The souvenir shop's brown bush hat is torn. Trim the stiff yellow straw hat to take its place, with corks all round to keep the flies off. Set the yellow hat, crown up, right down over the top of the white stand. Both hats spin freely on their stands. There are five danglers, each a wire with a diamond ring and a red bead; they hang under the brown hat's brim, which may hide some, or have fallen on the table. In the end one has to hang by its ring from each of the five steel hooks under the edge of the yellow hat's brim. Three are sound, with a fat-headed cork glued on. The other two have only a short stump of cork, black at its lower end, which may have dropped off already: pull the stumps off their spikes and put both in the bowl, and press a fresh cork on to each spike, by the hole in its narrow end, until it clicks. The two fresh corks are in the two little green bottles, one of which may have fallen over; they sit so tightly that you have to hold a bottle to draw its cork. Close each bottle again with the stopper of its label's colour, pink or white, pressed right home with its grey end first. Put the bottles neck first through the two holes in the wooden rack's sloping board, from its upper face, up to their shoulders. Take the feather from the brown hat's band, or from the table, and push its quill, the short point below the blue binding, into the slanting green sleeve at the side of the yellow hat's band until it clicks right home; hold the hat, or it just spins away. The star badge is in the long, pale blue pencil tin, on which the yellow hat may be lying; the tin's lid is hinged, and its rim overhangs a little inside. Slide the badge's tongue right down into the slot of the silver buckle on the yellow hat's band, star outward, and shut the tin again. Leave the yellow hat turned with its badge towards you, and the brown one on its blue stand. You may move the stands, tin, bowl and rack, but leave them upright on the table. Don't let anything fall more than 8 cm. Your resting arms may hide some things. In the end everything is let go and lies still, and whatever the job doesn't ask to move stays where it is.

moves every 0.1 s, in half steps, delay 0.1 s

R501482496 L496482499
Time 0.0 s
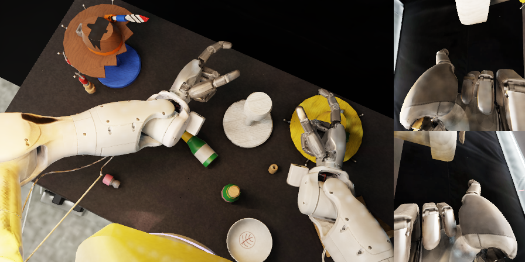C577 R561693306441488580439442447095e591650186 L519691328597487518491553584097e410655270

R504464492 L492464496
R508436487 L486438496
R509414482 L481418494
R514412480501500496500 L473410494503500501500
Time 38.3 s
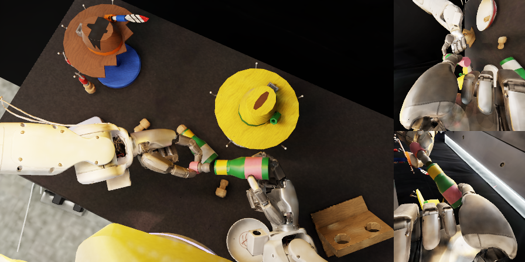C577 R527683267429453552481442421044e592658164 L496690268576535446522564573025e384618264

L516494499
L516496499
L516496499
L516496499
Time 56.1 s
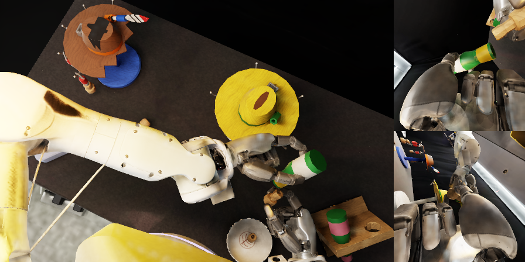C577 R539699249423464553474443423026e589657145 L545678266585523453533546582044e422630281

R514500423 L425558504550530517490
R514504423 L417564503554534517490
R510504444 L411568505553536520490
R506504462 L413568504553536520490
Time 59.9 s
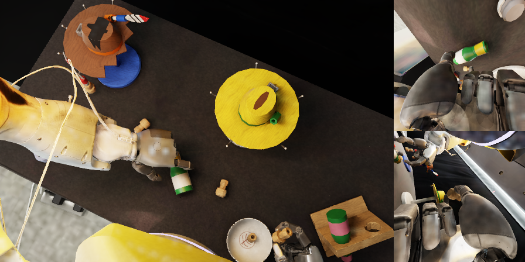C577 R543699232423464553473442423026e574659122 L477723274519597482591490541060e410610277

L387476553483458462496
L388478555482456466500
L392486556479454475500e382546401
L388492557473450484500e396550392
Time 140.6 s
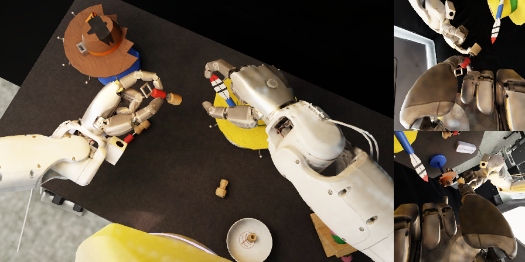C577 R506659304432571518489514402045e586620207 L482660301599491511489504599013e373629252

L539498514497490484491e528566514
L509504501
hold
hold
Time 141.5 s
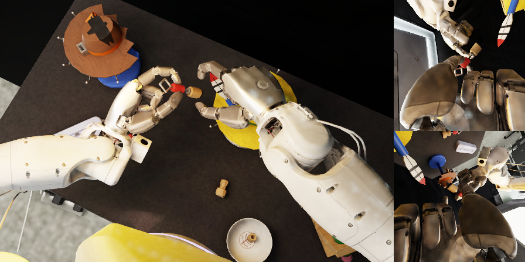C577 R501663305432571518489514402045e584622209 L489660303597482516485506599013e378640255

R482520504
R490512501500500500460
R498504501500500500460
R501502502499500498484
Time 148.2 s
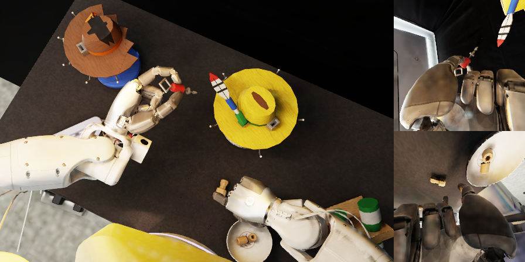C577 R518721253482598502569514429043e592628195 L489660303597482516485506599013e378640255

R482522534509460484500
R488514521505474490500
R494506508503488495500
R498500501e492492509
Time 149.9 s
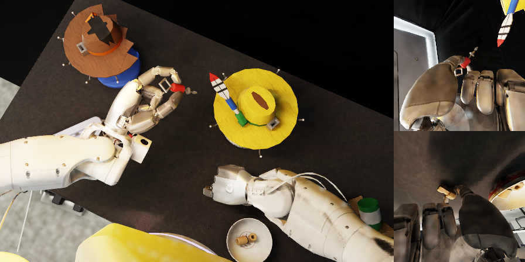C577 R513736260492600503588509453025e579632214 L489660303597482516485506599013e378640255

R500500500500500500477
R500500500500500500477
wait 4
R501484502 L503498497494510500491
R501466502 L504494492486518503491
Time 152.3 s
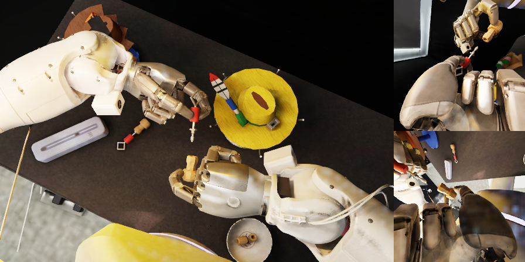C577 R494655264451577540581557490025e589602194 L496650286558470424562576518013e387636265

R501496516
hold
hold
hold
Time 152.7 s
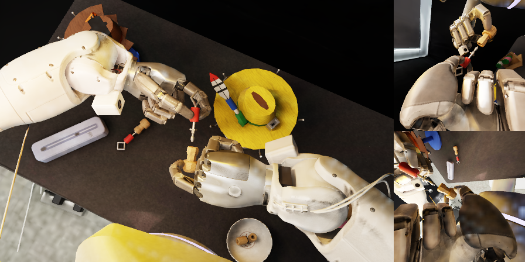C577 R494654267451577540581557490025e588601196 L496650286558470424562576518013e387634266

hold
hold
hold
hold
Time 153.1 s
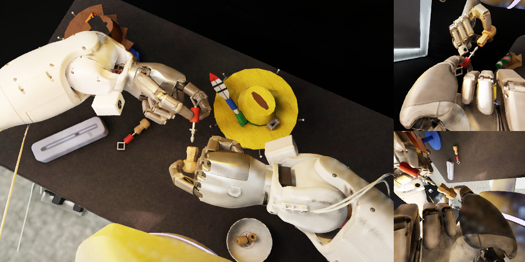C577 R494654267451577540581558490025e588601196 L496650286558470424562576518013e387634266

R499498503496496499490
R498496507493492498490
R499494511496494499490
R500496513497496499490
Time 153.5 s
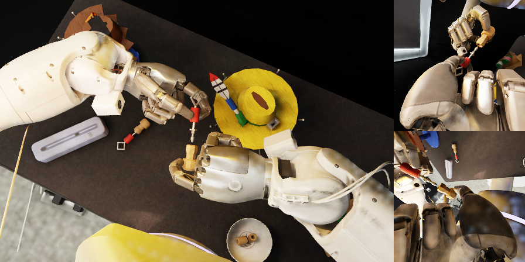C577 R494653268450578536582557491025e587601198 L496650286558470424562576518013e387634266

R501498515
R501496515
R501496515
R501496516
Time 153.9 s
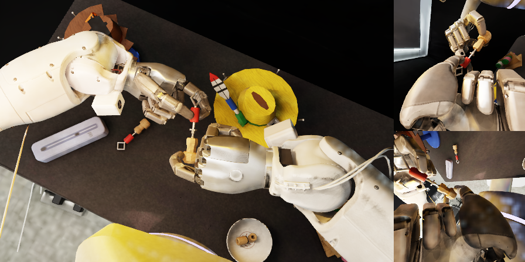C577 R494652271450579535582556491025e585600200 L496650286558470424562576518013e387634266

R501496515
R500496513
R499498511
R501498508
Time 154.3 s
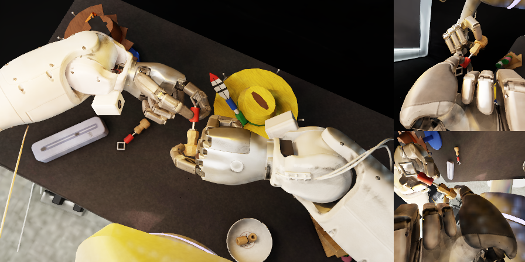C577 R494652274450579535582556492025e584600202 L496650286558470424562576518013e387634266

R500498506
R499498504
R501498504
hold
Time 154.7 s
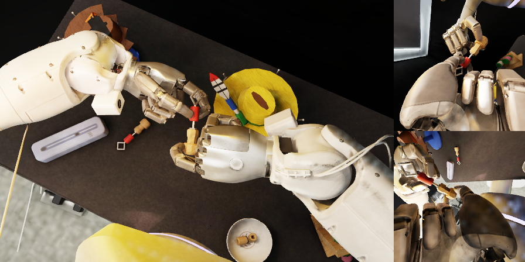C577 R494652274450579534582556492025e584600202 L496650287558470424562576518013e387634266

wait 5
R501498502501502502527
R501498502501502502527
R501498502500502500521
hold
hold
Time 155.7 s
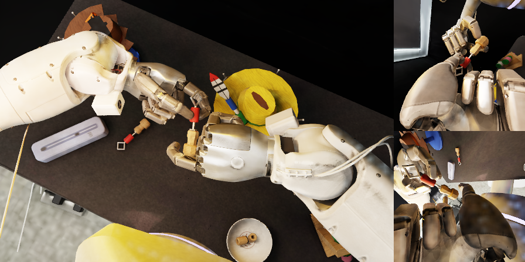C577 R494651275450579535582556491047e584600202 L496650286558470424563576518013e387634266

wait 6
R508490487 L501516502510496503491
R516480473 L501532502516490505491
R535484480499506503500 L498558501530482507491
R552492486497512503500 L498580501542476511491
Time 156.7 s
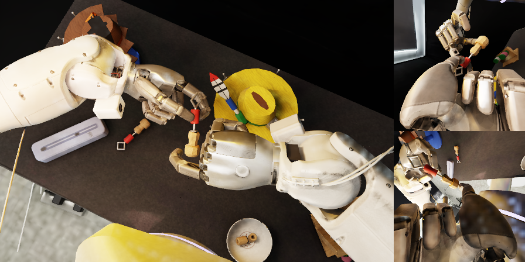C577 R497649271450579535582557490047e586600198 L496656286563480425559576529013e386634264

R577522520494522506500 L499598503549472513491
R594548553492532509500 L497610503556470515491
R599556561492536509496 L496612501558468516491
R599554561492534509500 L498610501558468514491
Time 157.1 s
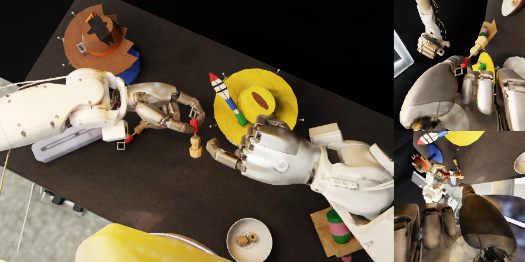C577 R515655278453578541575560473047e591604192 L496678288578516440540561568012e381635260

R599556561492534509500 L498610501556468515491
R596556560492534509500 L499608498554470516491e517522511
R596556560492534509500 L509582501542478511491e528526520
R596556560492534509500 L519554506529486505491
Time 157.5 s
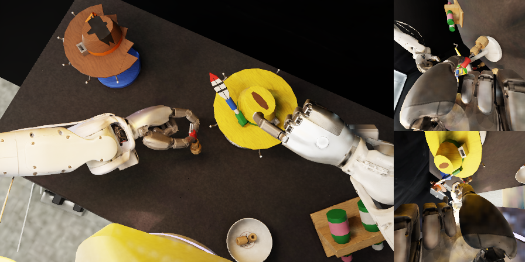C577 R540668294460578549559562449045e592613193 L496703289585546475514527595012e383639260

R596558560492536509494 L526530508514492504491
R595558561492536509494 L533506510
R586552555494530508500 L520498508
R576546548494526508500 L506498500
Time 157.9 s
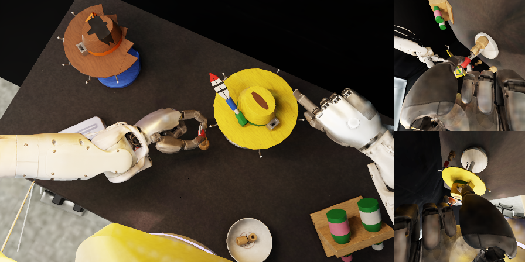C577 R559679305468578554542563434039e591620197 L501707291585549481510521597012e387643263

R551532533496518506500
R532520521497512503500
R517510511498506501500e498518501
R501504502e501512497
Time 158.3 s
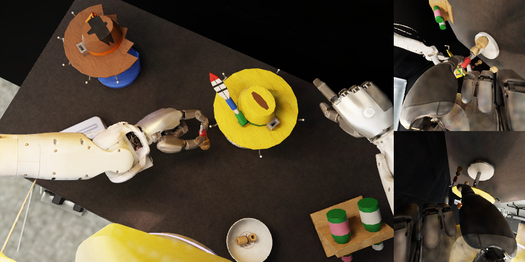C577 R569685312472579555531562428039e589626201 L501707291585549481510521597012e388643263

hold
hold
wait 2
L510504503499504498491
L519506506497508497491
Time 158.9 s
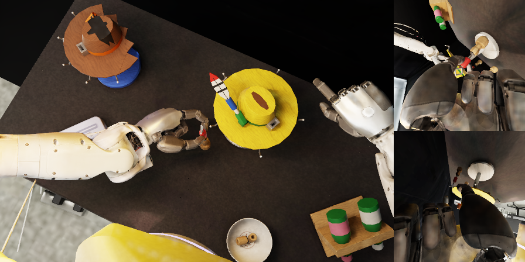C577 R569685312472579555531562428039e589627201 L501707291585548480510521597012e388644263

L522506507
L522506509
L520510508
L517514507
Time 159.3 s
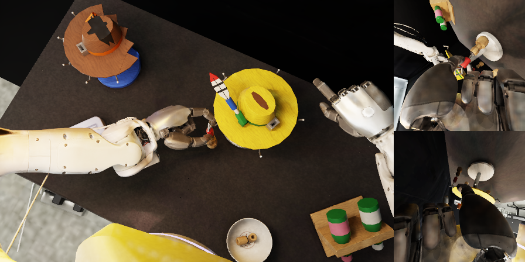C577 R569685312472579555531562428039e589627201 L506709292585547477513522597012e392646265

L513516506
L512516504
L507510502
hold
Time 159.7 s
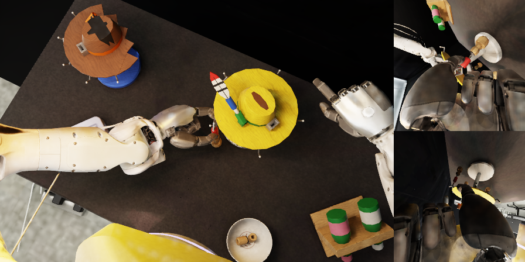C577 R569685312472579555531562428039e589627201 L509712293585547477514522597012e395648266

hold
hold
L500500500500498500530
L500500500500498500530
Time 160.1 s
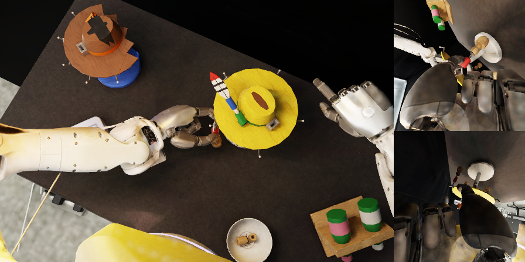C577 R569685312472579555531562428039e589627201 L509712294585547477513522597014e395649266

L500500500500500500520
hold
hold
hold
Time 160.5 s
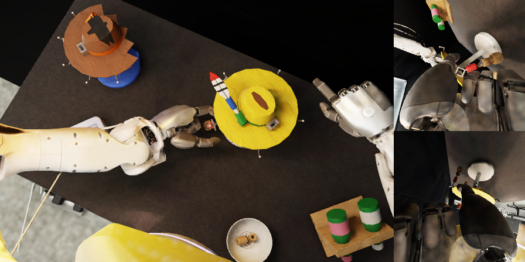C577 R569685312472579555531562428039e589627201 L509712294585547478513522597037e395649266

hold
hold
hold
hold
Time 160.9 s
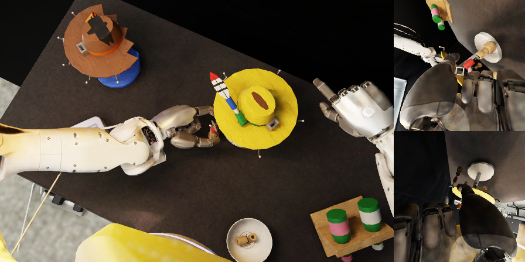C577 R569685312472579555531562428039e589627201 L509712294585547478513522597037e395649266

hold
hold
hold
hold
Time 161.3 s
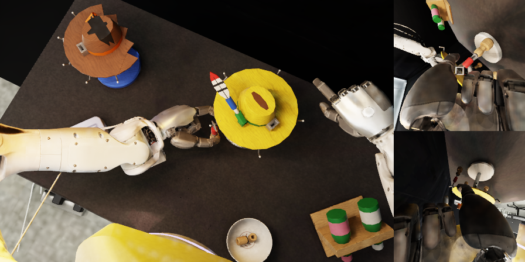C577 R569685312472579555531562428039e589627201 L509712294585547478513522597037e395649266

hold
hold
hold
hold
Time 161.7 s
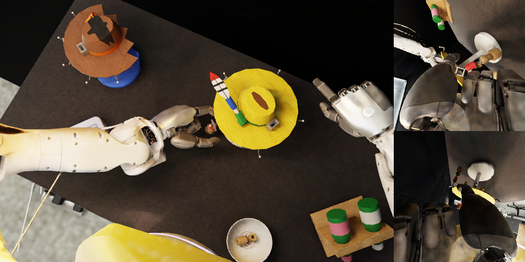C577 R569685312472579555531562428039e589627201 L509712294585547478513522597037e395649266

hold
hold
hold
hold
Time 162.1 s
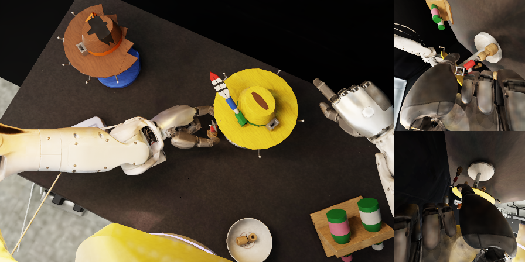C577 R569685312472579555531562428039e589627201 L509712294585547478513522597037e395649266

hold
hold
hold
hold
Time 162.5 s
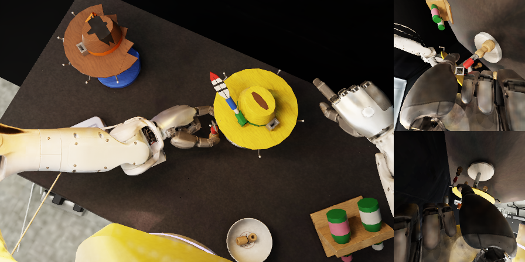C577 R569685312472579555531562428039e589627201 L509712294585547478513522597037e395649266

hold
hold
hold
hold
